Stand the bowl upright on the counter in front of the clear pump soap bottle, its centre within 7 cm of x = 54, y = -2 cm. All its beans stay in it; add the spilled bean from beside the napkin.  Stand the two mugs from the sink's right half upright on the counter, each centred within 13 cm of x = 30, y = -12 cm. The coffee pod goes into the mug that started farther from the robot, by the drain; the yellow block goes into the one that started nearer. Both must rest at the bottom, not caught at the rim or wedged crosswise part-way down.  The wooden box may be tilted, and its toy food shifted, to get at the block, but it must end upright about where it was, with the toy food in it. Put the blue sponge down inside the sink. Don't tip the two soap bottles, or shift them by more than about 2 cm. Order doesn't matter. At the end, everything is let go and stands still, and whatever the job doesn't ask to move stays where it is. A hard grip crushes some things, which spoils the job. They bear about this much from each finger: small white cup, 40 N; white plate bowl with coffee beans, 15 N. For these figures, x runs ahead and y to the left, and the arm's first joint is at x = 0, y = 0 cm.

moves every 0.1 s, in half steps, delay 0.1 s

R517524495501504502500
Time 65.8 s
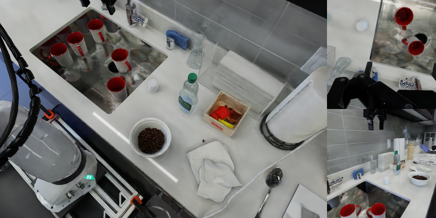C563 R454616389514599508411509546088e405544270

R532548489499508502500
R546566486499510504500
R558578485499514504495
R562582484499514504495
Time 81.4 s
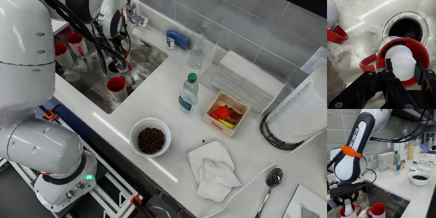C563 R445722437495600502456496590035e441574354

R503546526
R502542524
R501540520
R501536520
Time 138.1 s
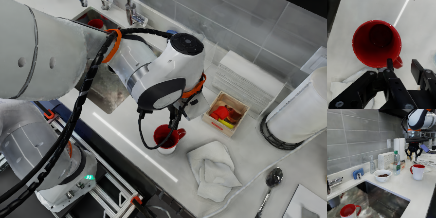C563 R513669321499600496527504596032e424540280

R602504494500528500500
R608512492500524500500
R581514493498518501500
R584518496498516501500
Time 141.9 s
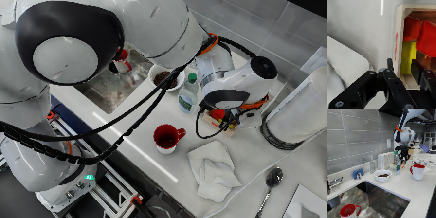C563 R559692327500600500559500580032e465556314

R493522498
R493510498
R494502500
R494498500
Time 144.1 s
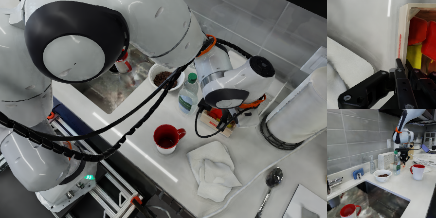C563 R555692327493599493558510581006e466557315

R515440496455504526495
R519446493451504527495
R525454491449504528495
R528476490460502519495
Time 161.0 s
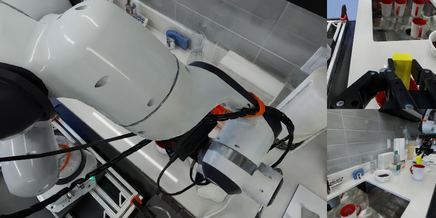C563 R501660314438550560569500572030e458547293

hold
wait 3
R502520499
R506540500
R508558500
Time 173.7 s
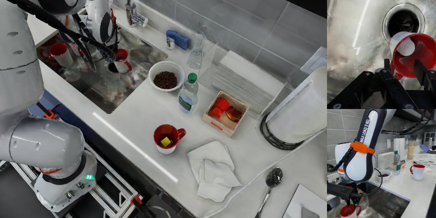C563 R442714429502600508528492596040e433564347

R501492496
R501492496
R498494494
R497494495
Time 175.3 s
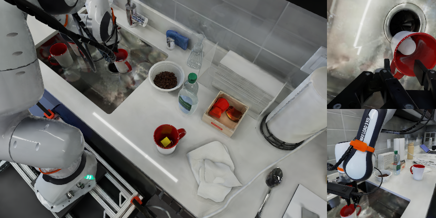C563 R442713428502600507528493596040e433564347

R499520504
R499540504
R498556507
R499568511
R500562515
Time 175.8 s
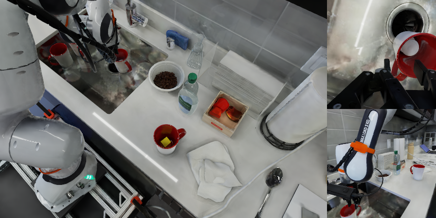C563 R441716427501600506528494596040e433565348

R503560520
R504554524
R505550526
R507546525
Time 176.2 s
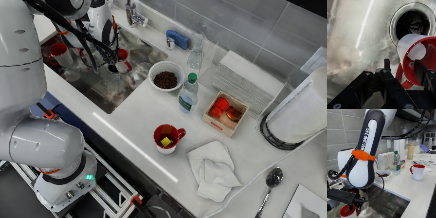C563 R441722426501600506528494596040e434568351

R507538525
R506536521503500497494
R507536519503500497494
R506538515503500497495
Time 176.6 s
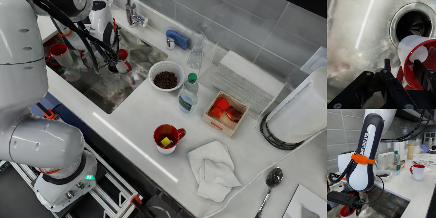C563 R441724427501600505528495596034e434570353

R506538515
R507534517
R507528517
R507524519
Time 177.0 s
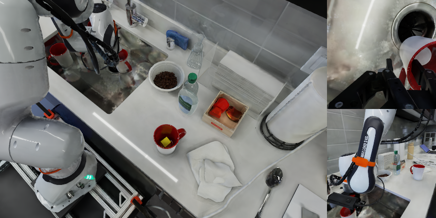C563 R441727426500600505528495596034e434571353

R508520521
R508520521503500495466
R509520518503500495466
R507520517503500497468
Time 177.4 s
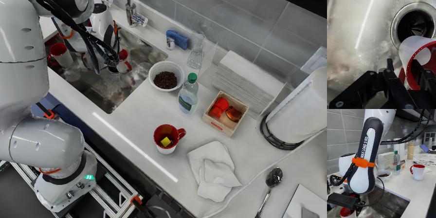C563 R441727427501600506528494596023e434572354

R503516512503502497478
R500510506502502499486
R498506501500502500493
R498506499500502500493
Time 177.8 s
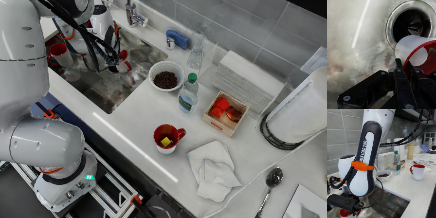C563 R442729429502600508528492596007e433574355

R498506499500502500493
R498506499
R498506499
R498506499
R498506499
R499506498
R498506499
R498506499
R498506499
R498506499
R499506498
R499506498
R499506498
R499482498
R499460498
R499428488498498501493
R498398478498496501493
R499358457498490501493
R499328434498484501493
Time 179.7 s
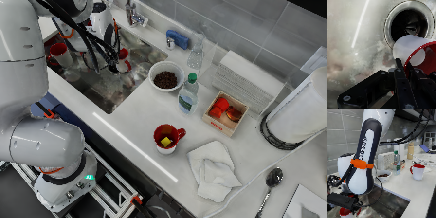C563 R442724429503600508527492596007e433570352

R497352433498486501493
R500348415499482502493
R505348401497480503493
R504380414496482501493
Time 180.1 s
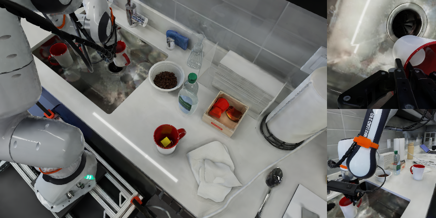C563 R442706424502600508520492598007e432558340

R513374401498480501493
R517368392498476501493
R512394406498480501493
R523392390499476498493
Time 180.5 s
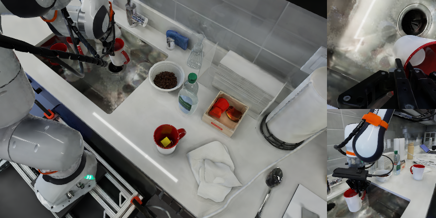C563 R444693414500600507512493599007e431549327

R529394374499472498493
R537410366499472498493
R543424364499474498493
R544438368501476498493
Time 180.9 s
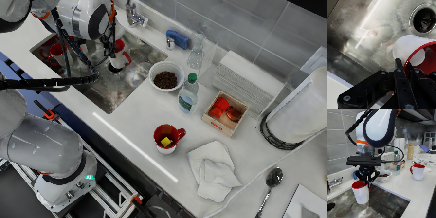C563 R449684401499600507500493600007e428543312

R532452396501480498493
R532460402502482499493
R534462402502484499493
R543464396502482499493
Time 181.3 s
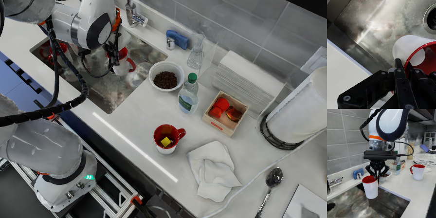C563 R455681389499600507492493599007e426540301

R535466412502486499493
R536466410502486499493
R538466409502484499493
R544466401502484499493
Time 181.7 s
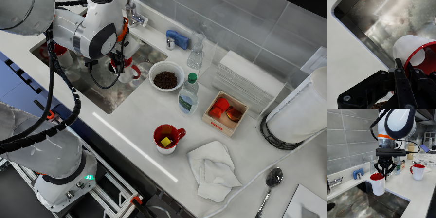C563 R461680379498600507486493599007e425540294

R536466416501486498493
R539466413501486498493
R542466410501482498493
R550468402501480498493
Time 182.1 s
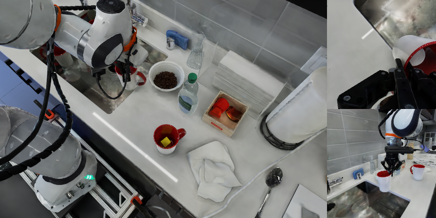C563 R467679369497600507480493598007e424539287

R540470419501484496493
R542470418501486496493
R542472416501484496493
R550472408501482498493
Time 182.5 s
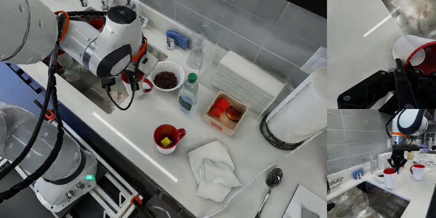C563 R475678360497600507475493596007e422540281

R539474421501486498493
R541478421501486498493
R541482421501484498493
R544486418501482498493
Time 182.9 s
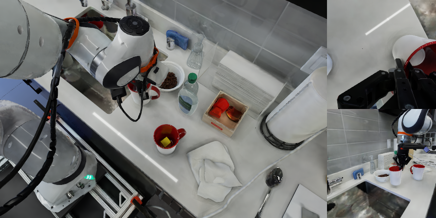C563 R482677350496600507470492595007e421540278

R535486431501484498493
R526496441499486498493
R514506453499486498493
R512512460499488496493
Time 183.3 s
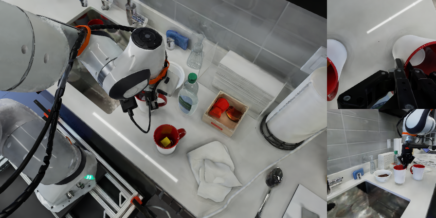C563 R488678343496600507465492593007e422540277

R511516464499488496493
R511516472501490496493
R507516480501492496493
R506516484501494496493
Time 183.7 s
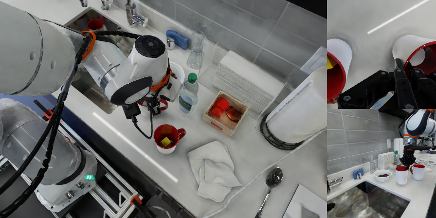C563 R489681340495600507462492592007e424540278

R503514489501496496493
R501508489
R500502492
R498500492
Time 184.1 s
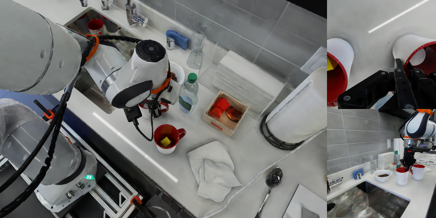C563 R490683339496600507462492592007e425540280

R498498492
R498498492
R498502492
R496504493
R495506491
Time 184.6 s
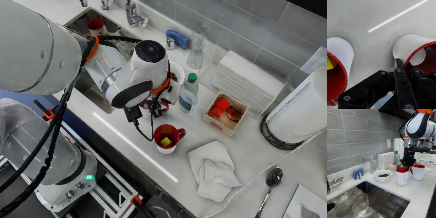C563 R490684339497600507462492592007e425540280

R495508491
R494508491500498500525
R494508491498498501525
R494508491498498501525
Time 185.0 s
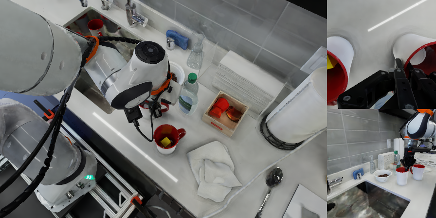C563 R490684339497600508461492592016e425540280

R494506493498498501516
R496504493500498500508
R497502495
R497502497
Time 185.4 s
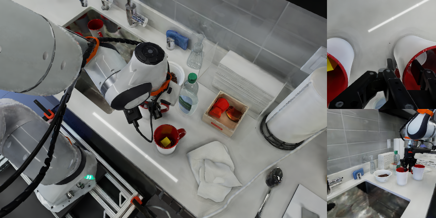C563 R489685338497600507461492592032e426540280

R499500496
hold
hold
hold
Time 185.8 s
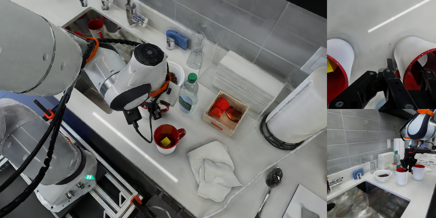C563 R489685338497600507461492592032e426540280

hold
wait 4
R501464504
R502430506
R503412526502514493500
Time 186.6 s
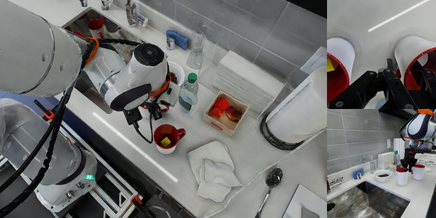C563 R490683338497600507460492591032e423540278

R502404545505530488500
R500422568507536486500
R499444581505536488500
R501462589504534491500
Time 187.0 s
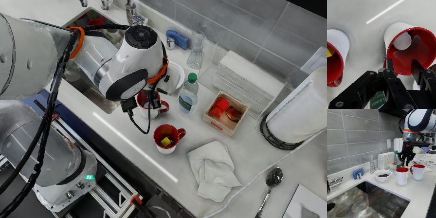C563 R491671346506599512471490595032e416541273

R505478571500526494500
R508488578501522496500
R512496590501520498500
R513500604501522498500
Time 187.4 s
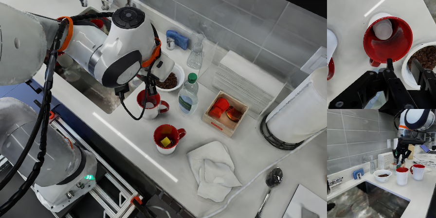C563 R492667355512598513481490598032e416541276

R510506591500518500500
R507510597500518500500
R509512603502518499500
R510510615502518499500
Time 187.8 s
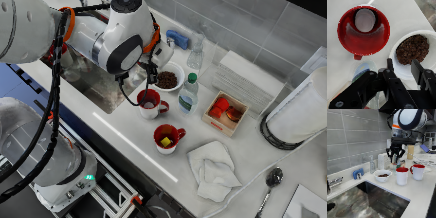C563 R494666366516598513488489599032e419540283

R507512595500514500500
R509514597500514500500
R511516603500514500500
R511516613499516498500
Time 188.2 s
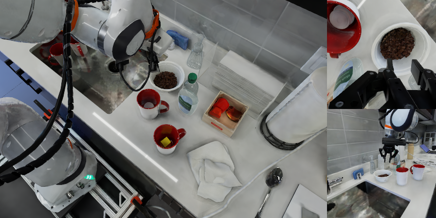C563 R496665378519597514493487599032e424540292

R509516595500512500500
R510520599500512500500
R511522603500514500500
R511520613501516498500
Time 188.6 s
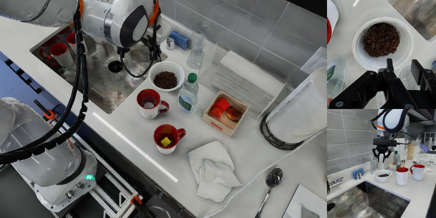C563 R498665390522597514498487599032e429540299

R507520595500512500500
R506524600500514500500
R507524604500516500500
R506524614499518498500
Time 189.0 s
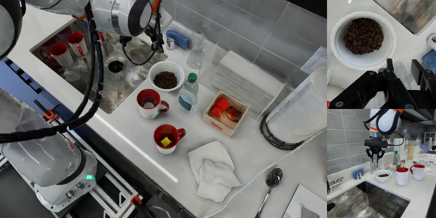C563 R500666401525596514503485599032e434542307

R499524596500514500500
R497528598498516501500
R500530601498518499500
R503530611499520498500
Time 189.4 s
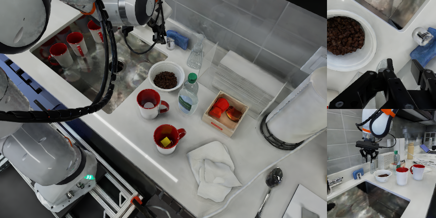C563 R503667413528595514508483598032e439545315

R498528594498516499500
R502534595499518498500
R505538598499522496500
R508540601500524494500
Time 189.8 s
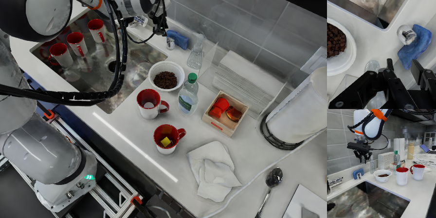C563 R504668425532594514515480597032e443549323

R503538590499522496500
R503544582499518496500
R502546570497516497500
R503546559497516497500
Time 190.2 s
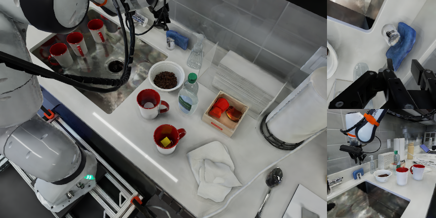C563 R507671435535593513522478595032e445554331

R499544552497514497500
R496540547497512497500
R492536541498510499500
R491534537498510499500
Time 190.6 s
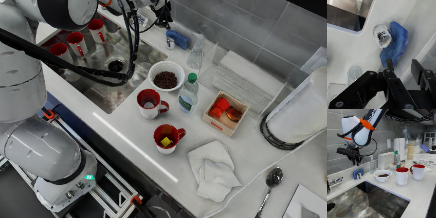C563 R509674439537592512526477594032e447558335

R491532536498510499500
R490532534498510499500
R488532532498508499500
R484528527496506499500
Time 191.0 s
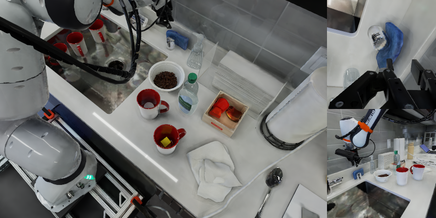C563 R510676442538592512528476593032e448560338

R483526523496506499500
R482522519496506499500
R482520517496506501500
R481520515496506501500
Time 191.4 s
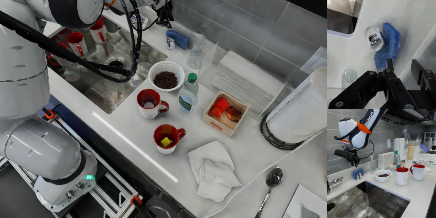C563 R510676443539591511528477593032e448561339

R481522513
R483520513
R489516511
R495508505
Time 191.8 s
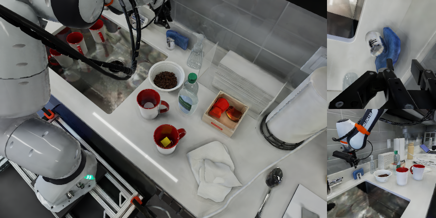C563 R508679445539592509530478593032e447563341

hold
R503496497
R501496498
R497496497
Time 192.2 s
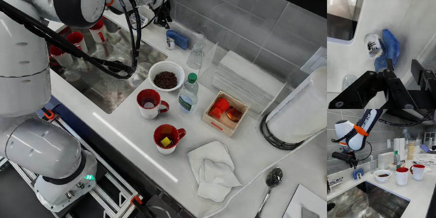C563 R508679445539592509530478593032e447564342

R495498497
R495498497
R495498497
R495498497
R495498497
R497498497
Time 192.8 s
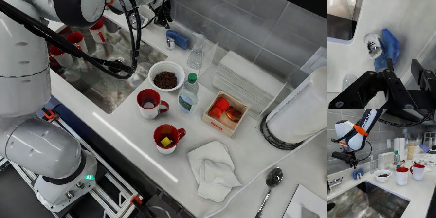C563 R508679445539592509531478593032e447564342

R497498497
R497498497
R497498497
R497498497
R497498497
R497498497
R499498496
R499500496
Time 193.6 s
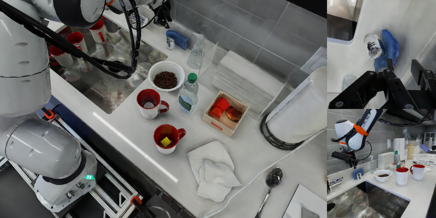C563 R508679445539592509530478593032e447564342

hold
hold
hold
hold
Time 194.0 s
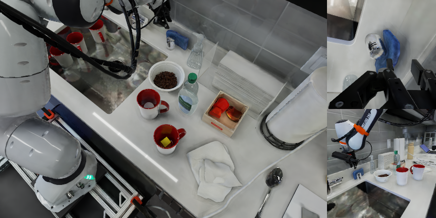C563 R508679445539592509530478593032e447563342

hold
R503518503
R504532507
R505534509
R506542515
R510544520
R510542522
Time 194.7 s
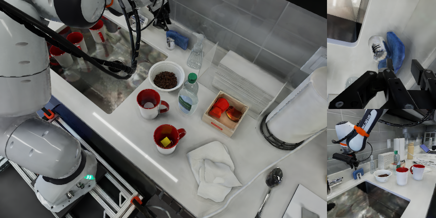C563 R507683443538592507531480593032e448564343

R511540526
R513536526505500497500
R515534527507500496500
R517530526507500496500
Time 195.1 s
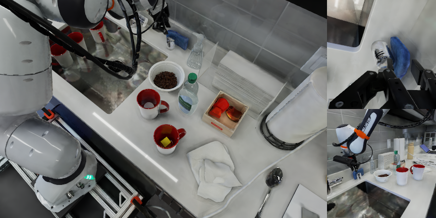C563 R506686443537593507530481593032e448566344

R514526521507500494500
R512524515505502495500
R510520516505502495500
R511516518505500495500
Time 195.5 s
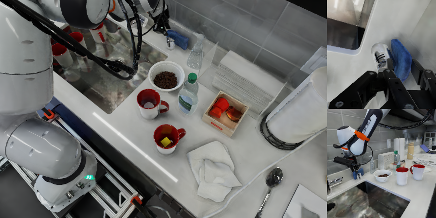C563 R506688443536593507530481593032e449566344

R511514518505500495500
R511514518505500495500
R511514518505500495468
R511514518505500495468
